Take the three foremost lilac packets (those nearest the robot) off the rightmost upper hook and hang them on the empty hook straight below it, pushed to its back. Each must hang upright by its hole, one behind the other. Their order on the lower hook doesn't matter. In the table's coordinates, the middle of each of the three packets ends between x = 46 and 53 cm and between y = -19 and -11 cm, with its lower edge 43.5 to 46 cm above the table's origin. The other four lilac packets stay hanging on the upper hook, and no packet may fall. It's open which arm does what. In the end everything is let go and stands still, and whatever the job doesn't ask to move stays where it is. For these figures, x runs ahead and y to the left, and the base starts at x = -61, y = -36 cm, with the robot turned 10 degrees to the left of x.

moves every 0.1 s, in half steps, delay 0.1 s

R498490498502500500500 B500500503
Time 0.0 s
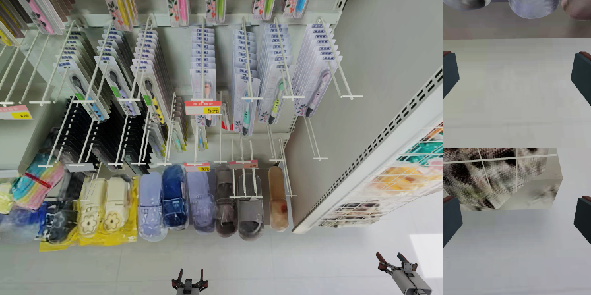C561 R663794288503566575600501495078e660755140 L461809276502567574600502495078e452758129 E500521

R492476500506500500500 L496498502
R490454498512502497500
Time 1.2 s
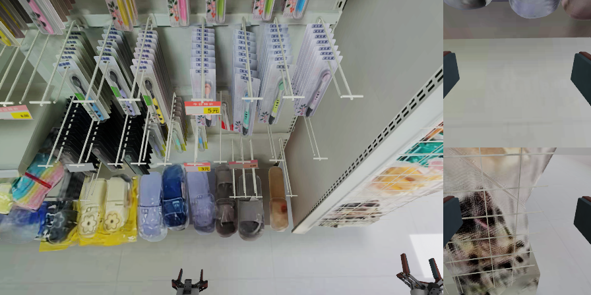C561 R655736279520513597598495481078e640758119 L461809276502567574600502496078e452758129 E500521

R477372479534508497500
R479372479536508495500
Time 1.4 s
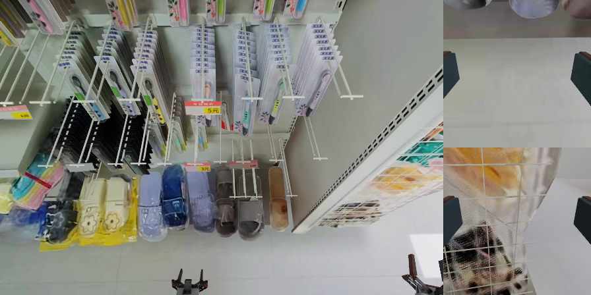C561 R653722276523500597597495477078e633757117 L461809276502567574600502496078e452758129 E500521

R477374481536506495500
R479382481532506497500
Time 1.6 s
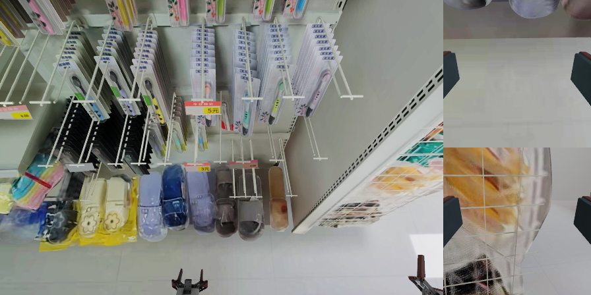C561 R651708274525486596596495474078e626755116 L461809276502567574600502496078e452758129 E500521

R481388483530506497500
R483404487526504497500
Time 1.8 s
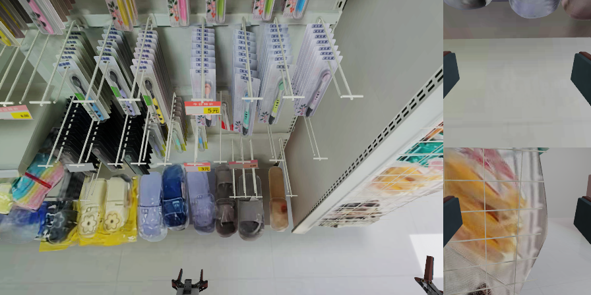C561 R649696271527474593596497471078e619754117 L461809276502567574600502496078e452758129 E500521

R486418489522504497500
R490434490518504497500
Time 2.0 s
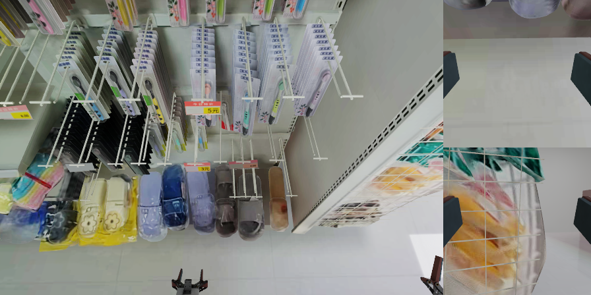C561 R648686270528465589595498469078e615752118 L461809276502567574600502496078e452758129 E500521

R492448494514502499500
R492464496510502500500
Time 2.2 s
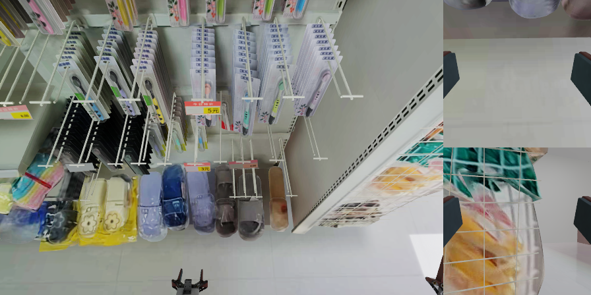C561 R647680269529460587595498467078e612751120 L461809276502567574600502496078e452758129 E500521

R494476498506500500500
R496488500
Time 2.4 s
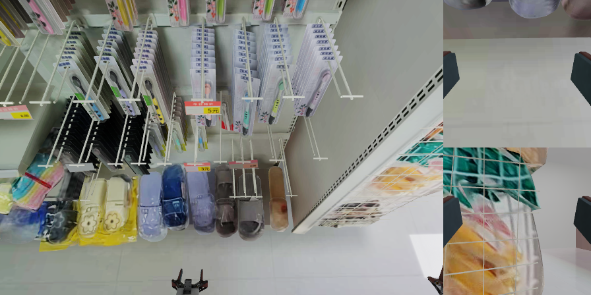C561 R647677268530457585594499467078e610750121 L461809276502567574600502496078e452758129 E500521

R498494502
R498496502
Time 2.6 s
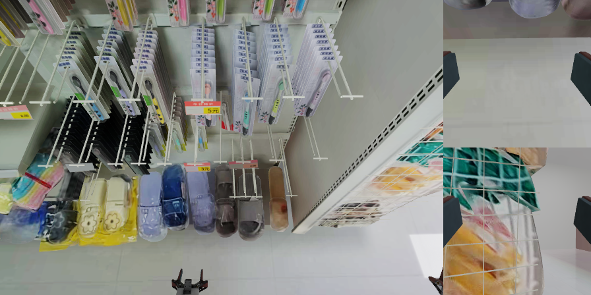C561 R647676268530456585594498467078e610750121 L461809276502567574600502496078e452758129 E500521

R498496502
R498496502
R496496500
hold
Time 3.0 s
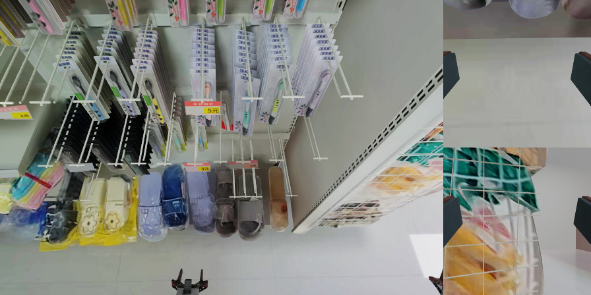C561 R647676268529456585594499467078e610750121 L461809276502567574600502496078e452758129 E500521

hold
B503504504
B507507509
B510511513
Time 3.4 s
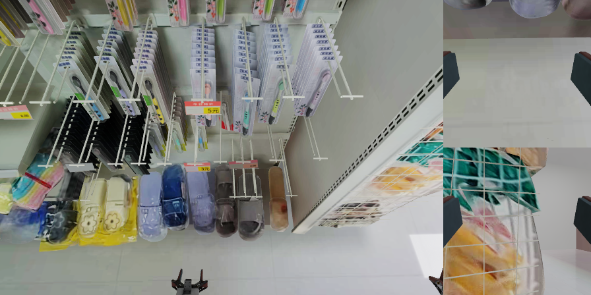C561 R646676268529456585594499467078e610750122 L461809276502567574600502496078e452758129 E500521

B512513515
B513514516
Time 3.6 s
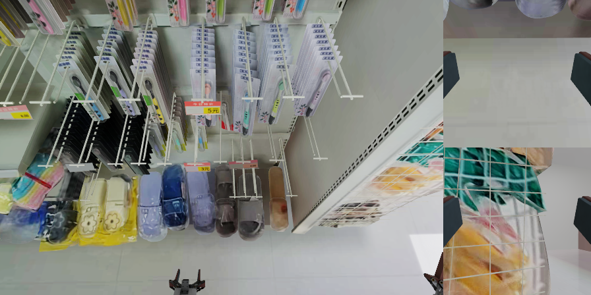C561 R643676271528456585595499468078e609750124 L457809276501567574600502497078e450758129 E500521

B513515517
B513515517
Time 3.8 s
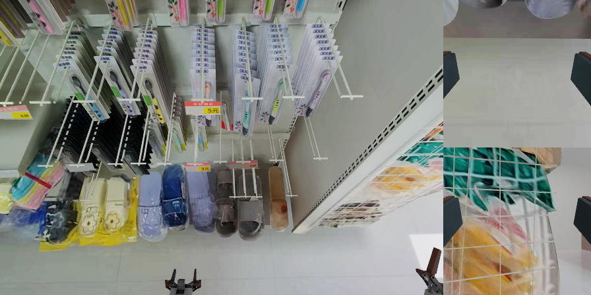C561 R639676274527456586595499470078e607750126 L453809276500567574600502499078e448758129 E500521

B513515517
B512515517
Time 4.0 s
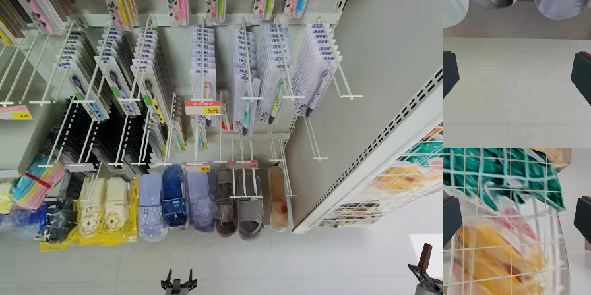C561 R635676277526456586596499471078e605750129 L449809277499567574600502500078e446758129 E500521

B512514517
B512514517
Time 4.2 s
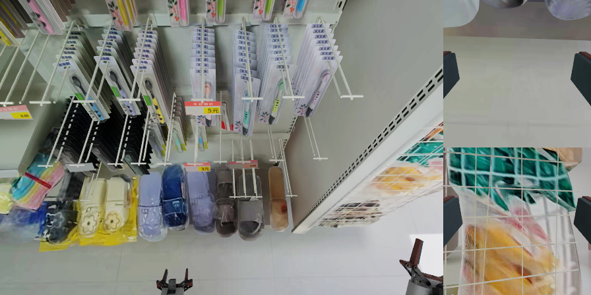C561 R630676280524456587596499473078e602750131 L444809277498567574600502502078e444758129 E500521

B513514517
B513515517
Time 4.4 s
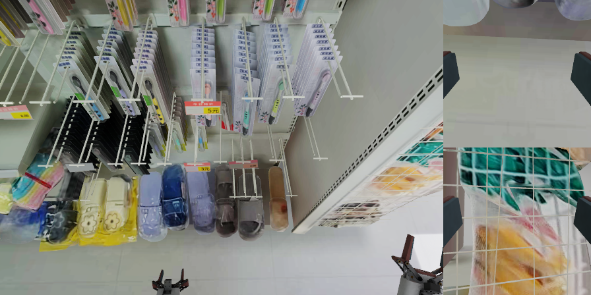C561 R626676283523456587597499474078e600750134 L440809276496567574600502503078e442758129 E500521

B513515517
B513515517
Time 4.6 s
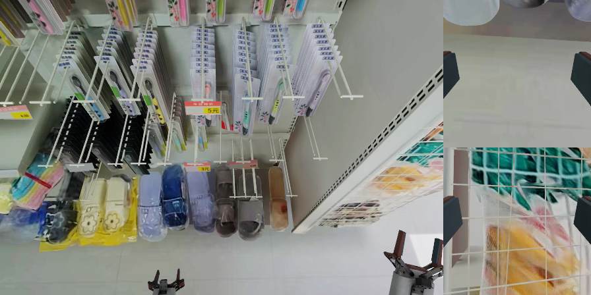C561 R621676285521456587597499476078e598750136 L435809276495567574600502505078e440758128 E500521

B513514517
B513514517
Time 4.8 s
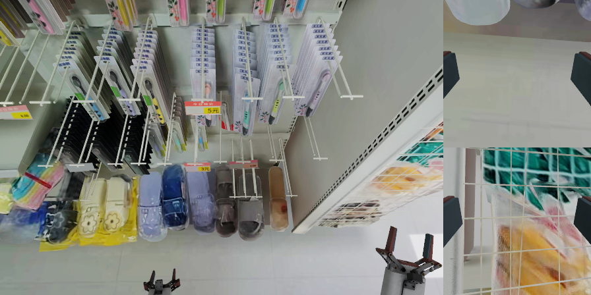C561 R616676288520456588597499477078e596750138 L431809276494567574600502506078e438758128 E500521

B513514517
B513515517
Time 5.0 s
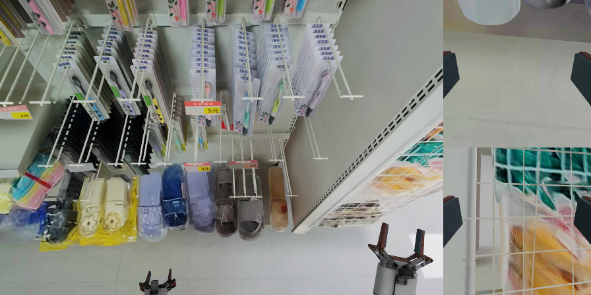C561 R612676291519456588598499479078e594750141 L427809276493567574600502508078e436758128 E500521

B513515517
B513515517
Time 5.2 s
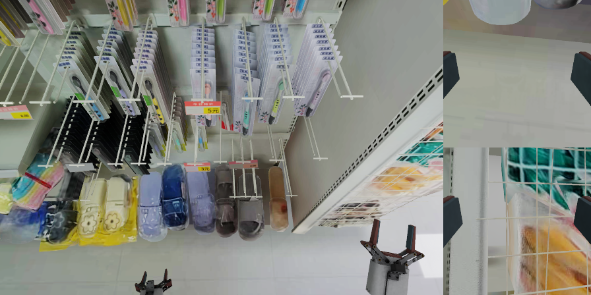C561 R606676294517456588598499481078e591750144 L421809275491567573599502510078e433758128 E500521

B513514517
B512514517
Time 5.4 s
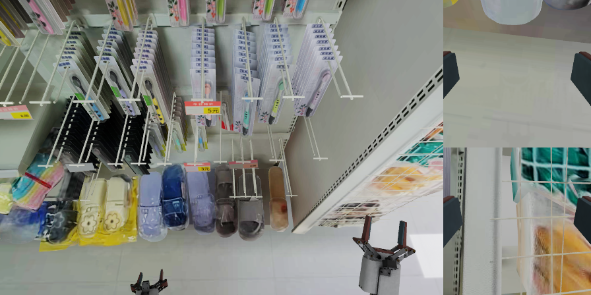C561 R602676296516456589598499482078e589750145 L418809275491567573599502511078e432758128 E500521

B512514517
B512514517
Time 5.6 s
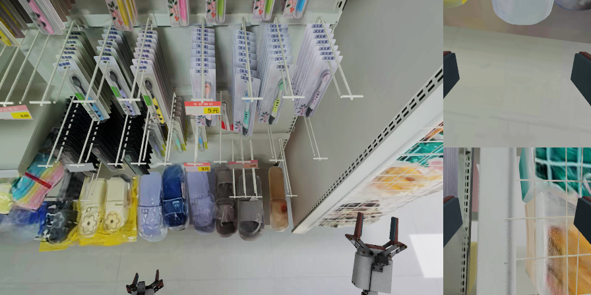C561 R598676299514456589599499484078e587750148 L413809274489567573599502513078e430758128 E500521

B513515517
B513515517
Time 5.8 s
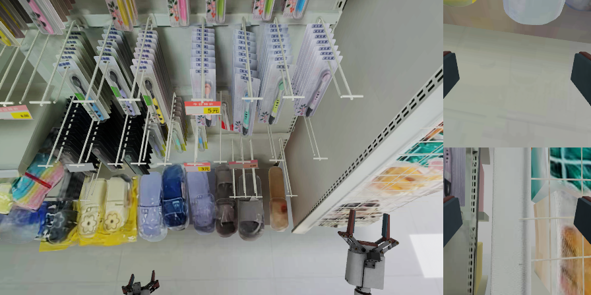C561 R593676301513456589599499485078e584750150 L409809274488567573599502514078e428758127 E500521

B513515517
B513514517
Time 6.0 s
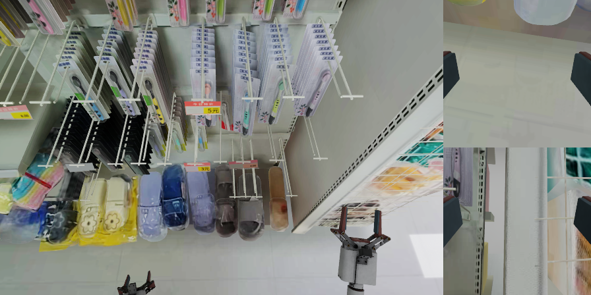C561 R587676304511456589599499487078e581750153 L403809273487567573599502516078e425758127 E500521

B513514517
B513514517
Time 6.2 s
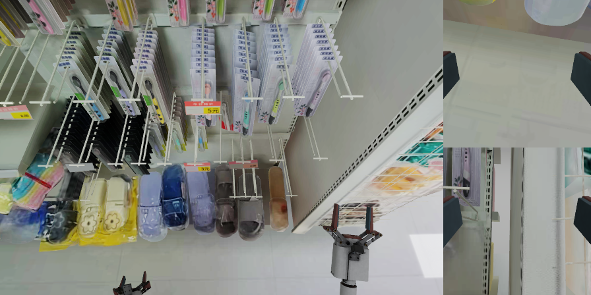C561 R582676306510456589599499489078e579750155 L399809272486567573598502518078e423758126 E500521

B513514517
B513514517
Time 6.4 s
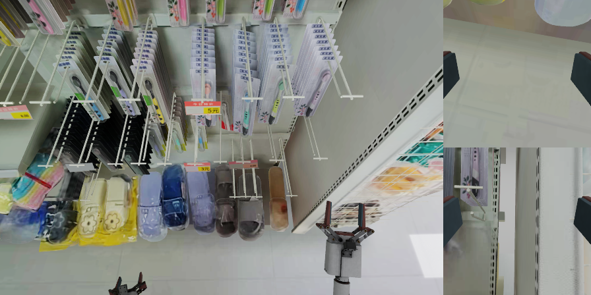C561 R578676307509456590599499490078e577750156 L396809272485567572598502519078e422758126 E500521

B513514517
B513514517
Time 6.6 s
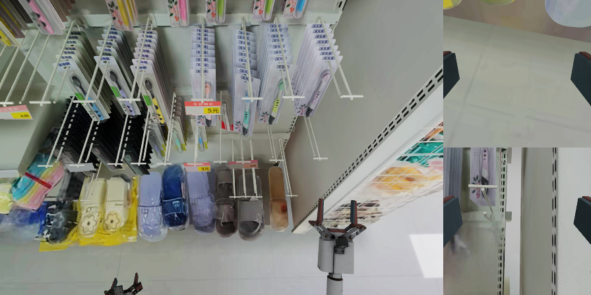C561 R573676310507456590600499491078e574750158 L391809271484567572598502521078e420758126 E500521

B513515517
B510511512
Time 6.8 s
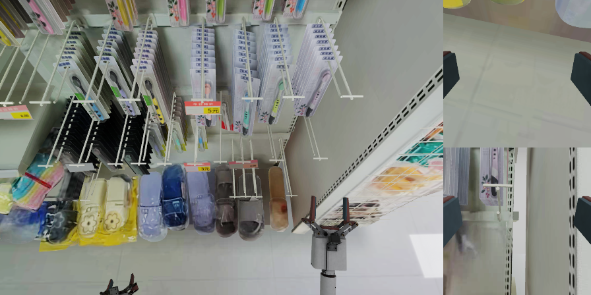C561 R568676312506456590600499493078e572750160 L387809270482567572597502522078e418758125 E500521

B506507508
hold
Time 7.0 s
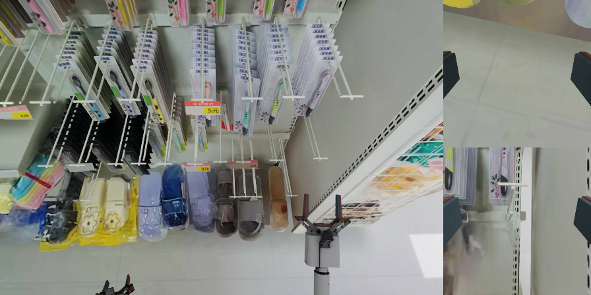C561 R564676313505456590600499494078e570750162 L384809269481567572597502524078e416758125 E500521

hold
hold
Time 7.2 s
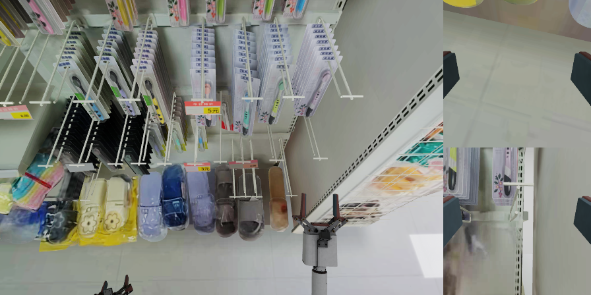C561 R563676313504456590600499495078e569750162 L383809269481567571597502524078e415758125 E500521

hold
hold
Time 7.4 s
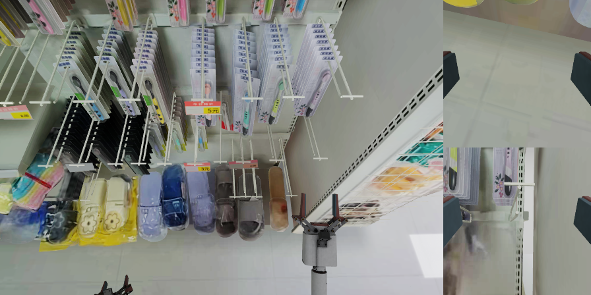C561 R563676314504456590600499495078e569750163 L382809269481567571597502524078e415758125 E500521

R502500509
R502502517500498500500
R506506534500492502500
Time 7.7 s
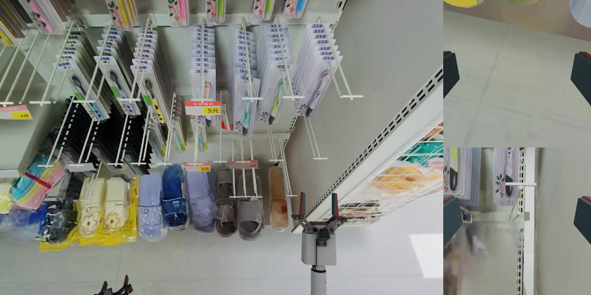C561 R562676315504456590600499495078e570751164 L382809269481567571597502524078e415758125 E500521

R508508551500490500500
R507506562502492499500
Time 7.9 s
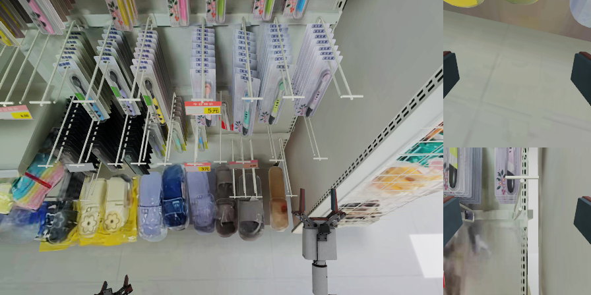C561 R563677319501457590600500499078e575753169 L382809269481567571597502524078e415758125 E500521

R506506567502492500500
R503502561
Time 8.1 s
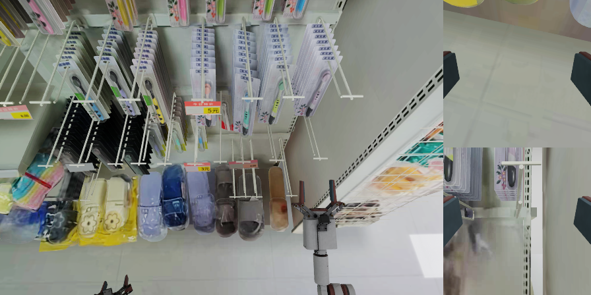C561 R564678326498456590600500502078e580754177 L382809269481567571597502524078e415758125 E500521

R502496550
R499496535
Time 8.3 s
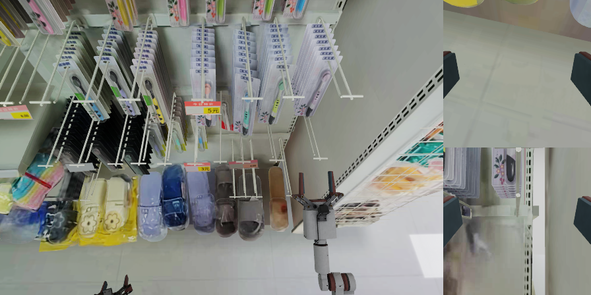C561 R564679332497456590600500503078e583755183 L382809269481567571597502524078e415758125 E500521

R498498524
R500500516
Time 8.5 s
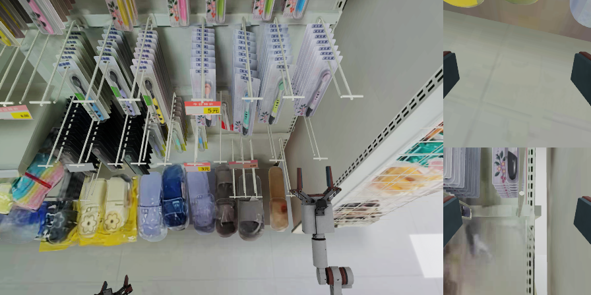C561 R563678336497456590600500504078e582754186 L382809269481567571597502524078e415758125 E500521

R501498513
R499498510
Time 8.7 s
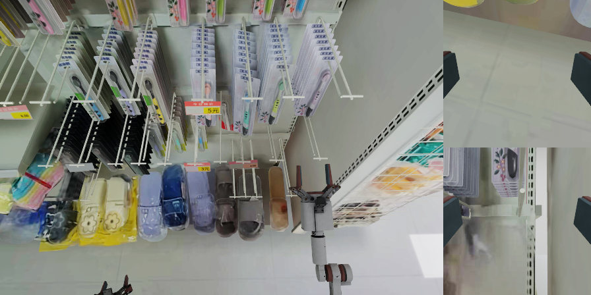C561 R563678337497456590600500504078e582754188 L382809269481567571597502524078e415758125 E500521

R500500508
R501500504
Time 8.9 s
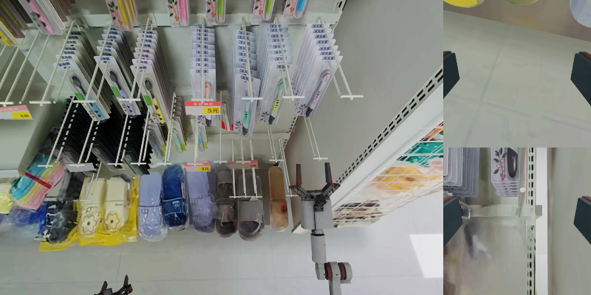C561 R563678338497456590600500504078e582754189 L382809269481567571597502524078e415758125 E500521

hold
hold
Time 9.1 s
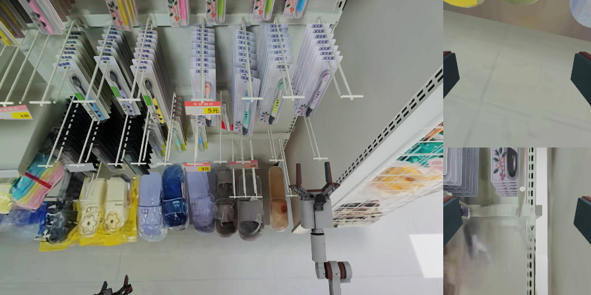C561 R563678339497456590600500504078e582754189 L382809269481567571597502524078e415758125 E500521

hold
R500490498
R500480494
R501460488
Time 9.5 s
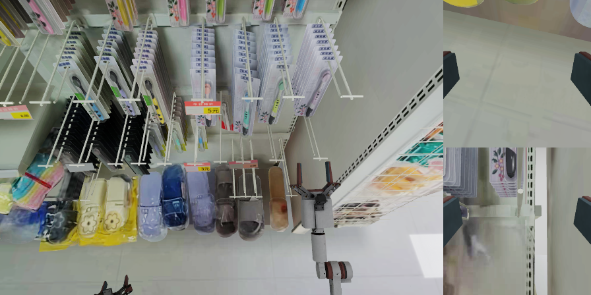C561 R564677338497456590600500503078e582754190 L382809269481567571597502524078e415758125 E500521

R502442482
R501416473
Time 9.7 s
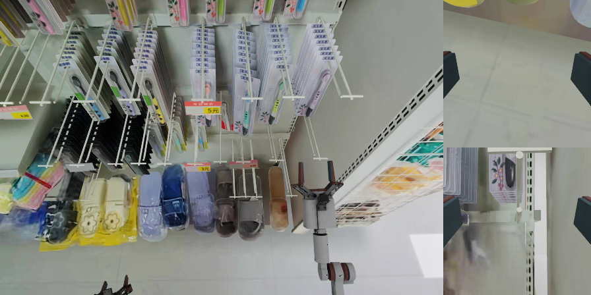C561 R564671337497456590600501503078e583753192 L382809269481567571597502524078e415758125 E500521

R499398471
R496382474
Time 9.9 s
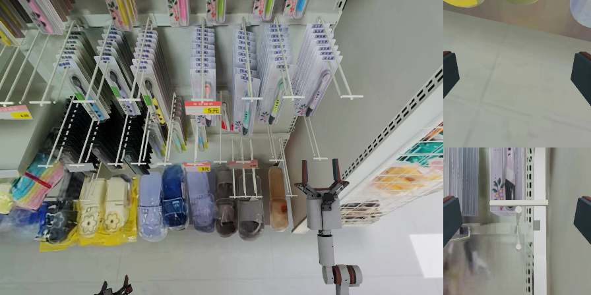C561 R564663334497457590600501503078e583753195 L382809269481567571597502524078e415758125 E500521

R496370476
R494372484506500500500
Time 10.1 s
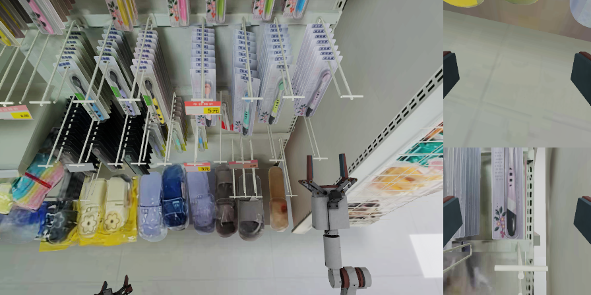C561 R564651332497457590600501503078e582750202 L382809269481567571597502524078e415758125 E500521

R492382490508500500500
R493402496
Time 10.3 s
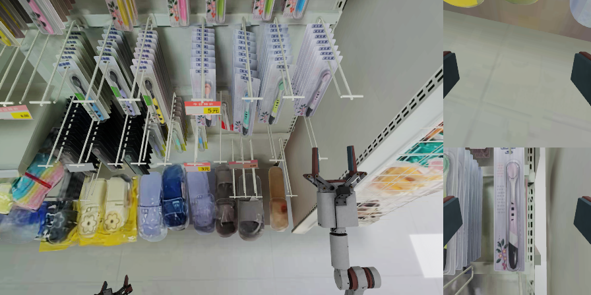C561 R563638331497455589600500503078e580746210 L382809269481567571597502524078e415758125 E500521

R492412498
R492422506504500501500
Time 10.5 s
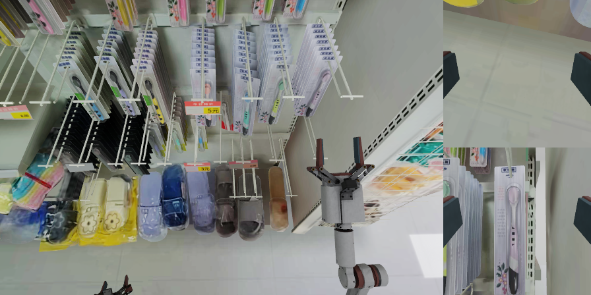C561 R562628331497454589600500503078e577742218 L382809269481567571597502524078e415758125 E500521

R494432515e496462557
R496452534e505464553
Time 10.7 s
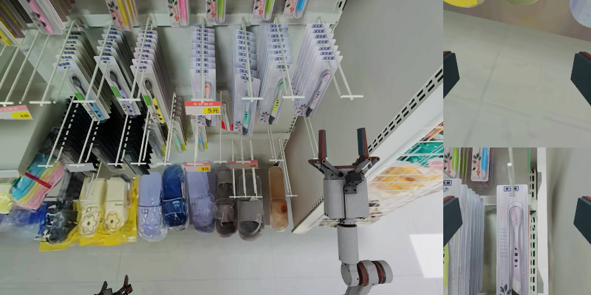C561 R561620332497453588600501504078e575738224 L382809269481567571597502524078e415758125 E500521

R496464548
R498480549
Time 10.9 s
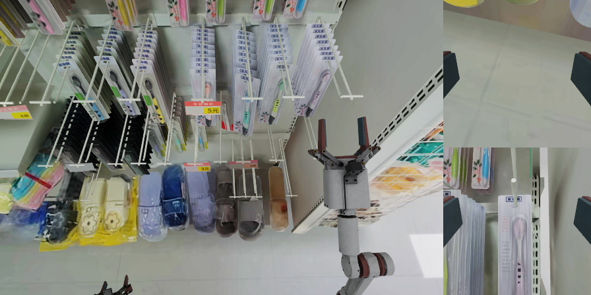C561 R560616336497453588600501504078e575734229 L382809269481567571597502524078e415758125 E500521

R499490545
R500494533
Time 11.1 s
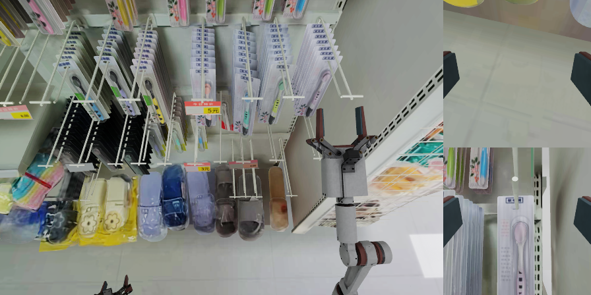C561 R560615341497453588600500504078e576731233 L382809269481567571597502524078e415758125 E500521

R499496518
R500498508
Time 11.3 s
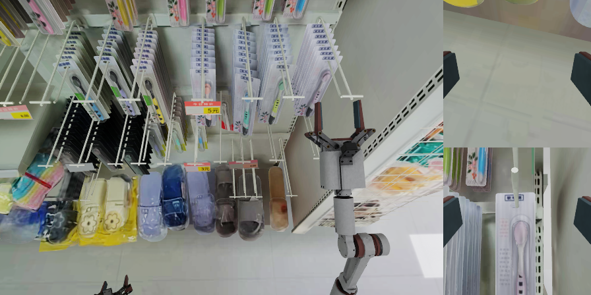C561 R560614345497453588600500504078e576730234 L382809269481567571597502524078e415758125 E500521

hold
hold
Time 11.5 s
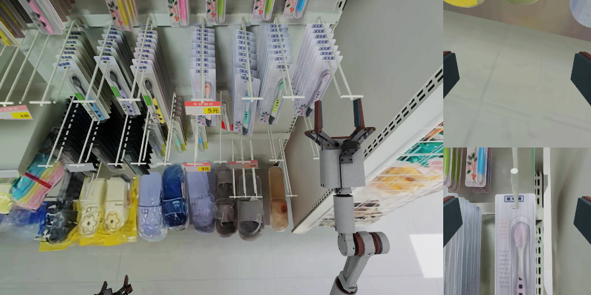C561 R560614345497453588600500504078e576730235 L382809269481567571597502524078e415758125 E500521

hold
R499500510
R499500518
